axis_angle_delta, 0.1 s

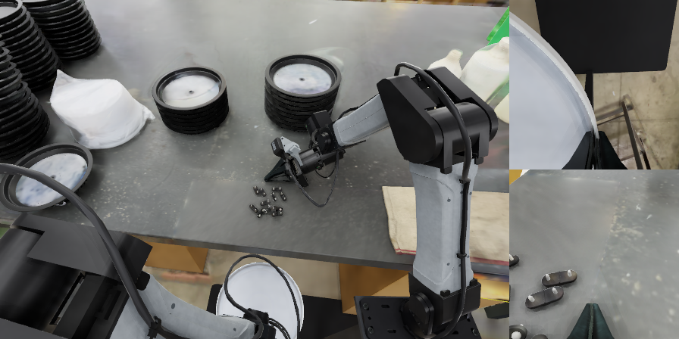R 325 -31 15, -19 89 -42, 98 19 -5, 0. L -62 4 -56, -1 -1 -100, -99 13 1, 4. Camera -68 -8 577, 60 2 -80, 2 -100 -2

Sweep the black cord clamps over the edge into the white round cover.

right position: 0.2 0.6 0.5; rotation: 0.82 -0.29 0.49 2.9
left position: 4.7 -0.1 0.1; rotation: 0.69 -0.52 -0.51 1.8; gripper: 0.0
